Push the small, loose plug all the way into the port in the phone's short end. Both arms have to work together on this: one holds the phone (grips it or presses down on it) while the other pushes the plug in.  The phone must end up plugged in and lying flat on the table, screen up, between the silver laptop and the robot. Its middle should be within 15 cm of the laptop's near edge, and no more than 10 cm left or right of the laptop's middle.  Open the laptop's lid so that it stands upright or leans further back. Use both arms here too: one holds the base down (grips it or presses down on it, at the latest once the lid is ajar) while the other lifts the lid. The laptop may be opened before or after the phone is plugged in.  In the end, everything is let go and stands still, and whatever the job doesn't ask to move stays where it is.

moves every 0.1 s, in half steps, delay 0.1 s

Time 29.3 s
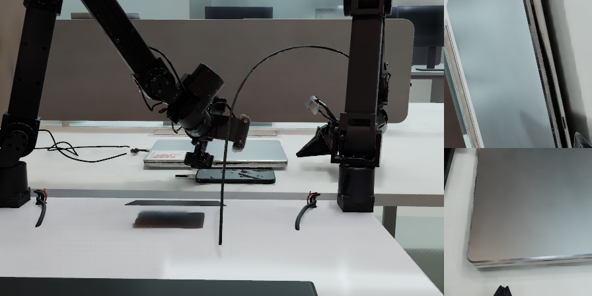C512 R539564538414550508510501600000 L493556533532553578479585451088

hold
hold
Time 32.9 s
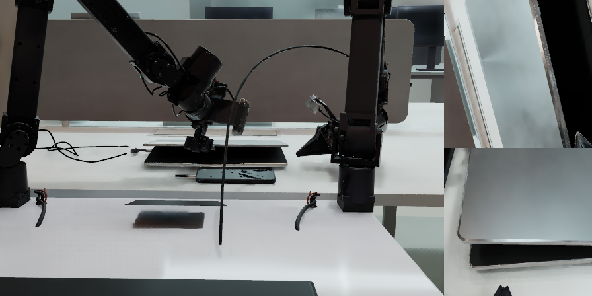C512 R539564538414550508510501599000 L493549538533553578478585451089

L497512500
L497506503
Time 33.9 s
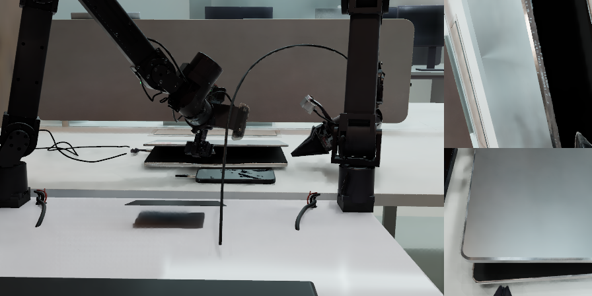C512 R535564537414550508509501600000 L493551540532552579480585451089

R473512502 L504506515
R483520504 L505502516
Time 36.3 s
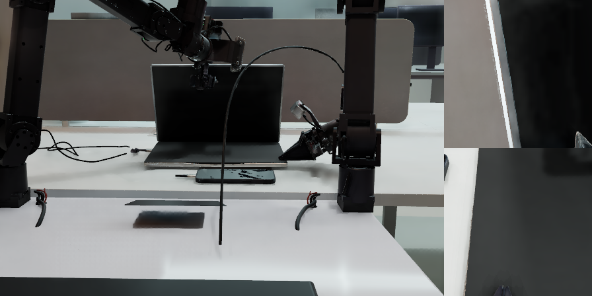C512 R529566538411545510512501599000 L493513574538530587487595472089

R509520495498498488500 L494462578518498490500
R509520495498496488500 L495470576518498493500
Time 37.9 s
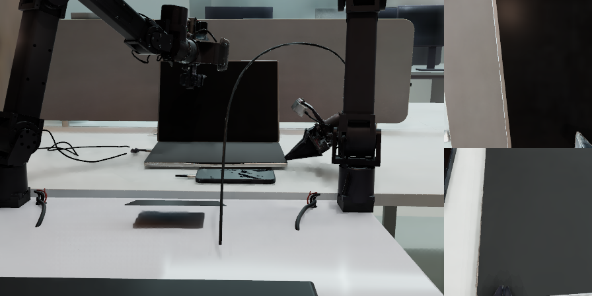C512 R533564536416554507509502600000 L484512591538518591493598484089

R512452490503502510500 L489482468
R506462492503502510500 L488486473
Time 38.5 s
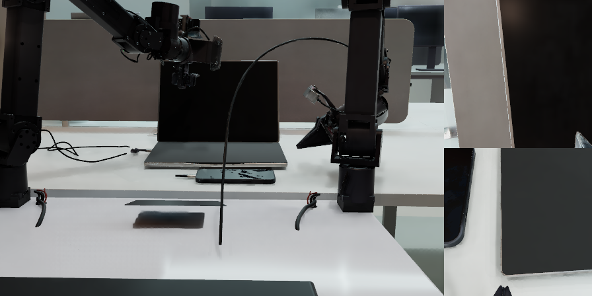C512 R538558533416553506509502600000 L481510582538517591493599485089

R503474500503504510500 L495488484
R501474502503504510500 L496488483
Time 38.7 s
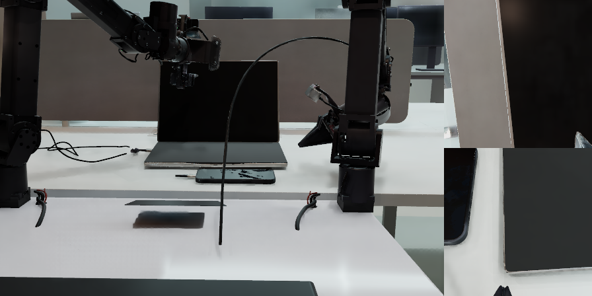C512 R539557532416553506509502600000 L480510581538517591493599485089

R501474502502504509500 L497488484
R498478504504504507500 L498486491
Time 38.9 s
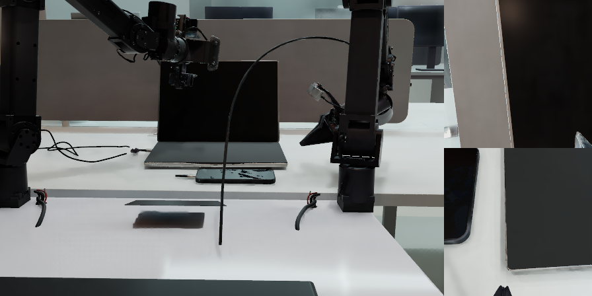C512 R540556531415553506509502600000 L479510580538517591493599485089

R497480505504504507500 L499488496
R495480507505504509500 L500490497
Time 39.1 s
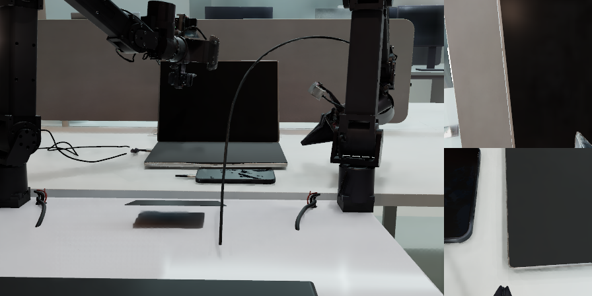C512 R540556531416553506508502600000 L479510579538517591493599485089

R494480508503504510500 L502490499
R494482508503504510500 L502490499
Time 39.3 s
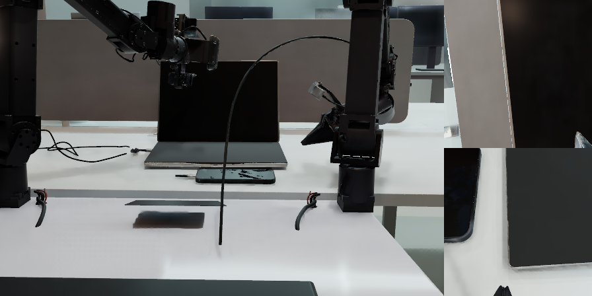C512 R540556531416553506508502600000 L479510579538517591493599485089

R492482506503504510500 L502490499
R494484505504504507500 L502490499
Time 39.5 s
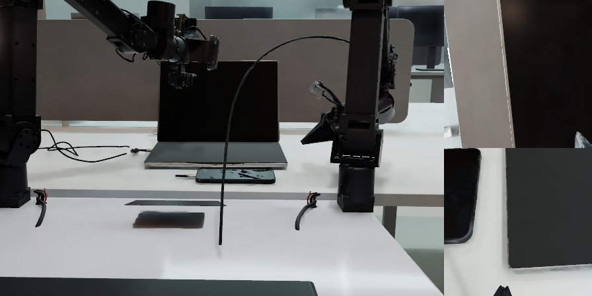C512 R540555531415552506509502600000 L479510579538517591493599485089

R497490505502502506500 L502492499
R498494504 L502496499
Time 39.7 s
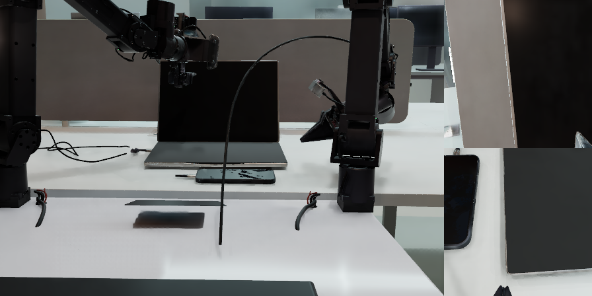C512 R540554532414551507509501600000 L479509579538516591493599485089

hold
hold
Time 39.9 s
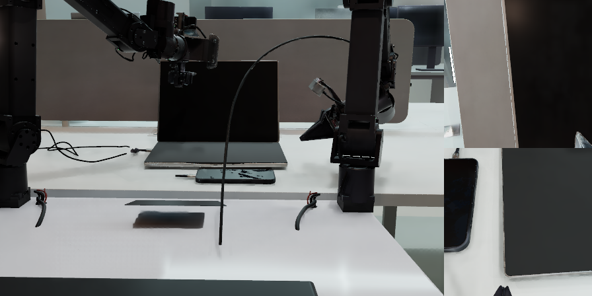C512 R539553532414550508510501600000 L479509579538516591493599486089

hold
hold
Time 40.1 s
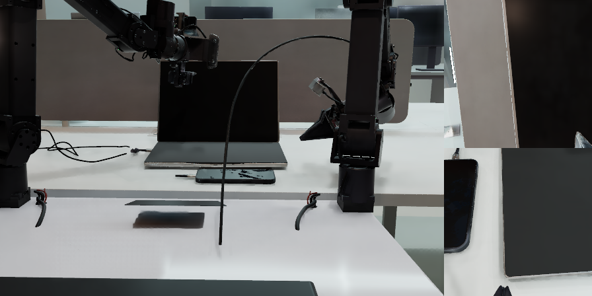C512 R539553532414550508510501600000 L479509579538516591493599486089

hold
hold
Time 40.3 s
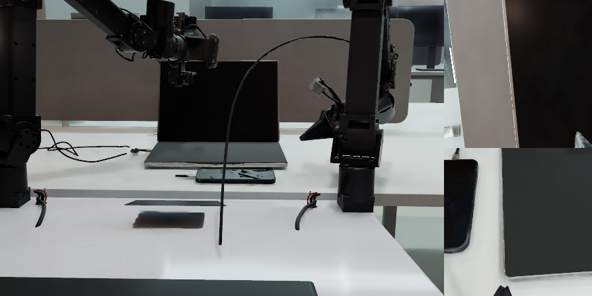C512 R539553532414550508510501600000 L479509579538516591493599486089

hold
hold
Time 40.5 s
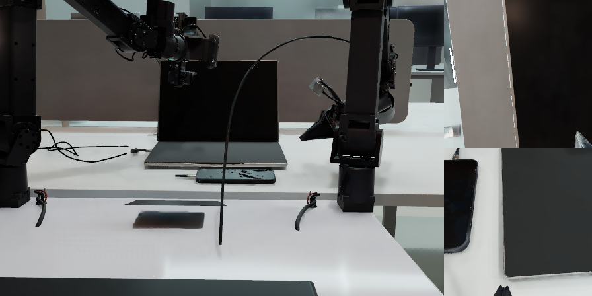C512 R539553532413550508510501600000 L479509579538516591493599486089

hold
hold
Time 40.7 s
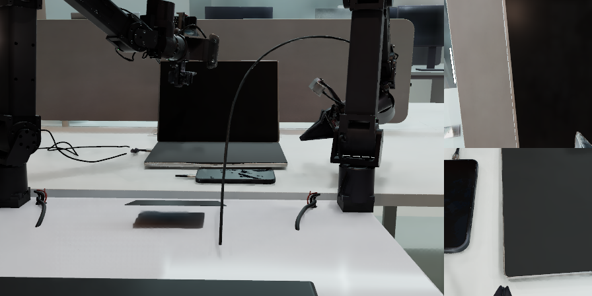C512 R539553532413550508510501600000 L479509579538516591493599486089

hold
hold
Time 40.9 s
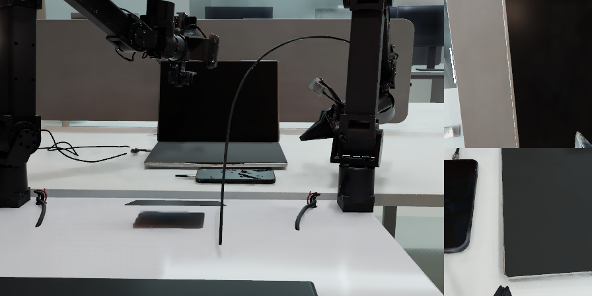C512 R539553532413550508510501600000 L479509579538516591493599486089

hold
hold
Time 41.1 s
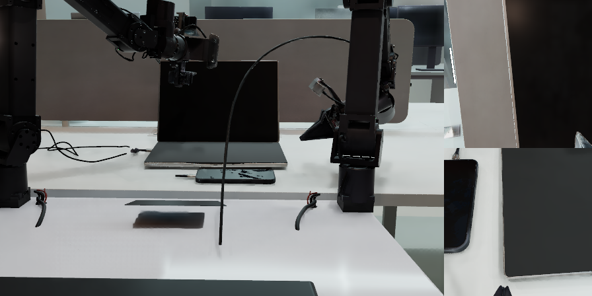C512 R539553532413550508510501600000 L479509579538516591493599486089

done
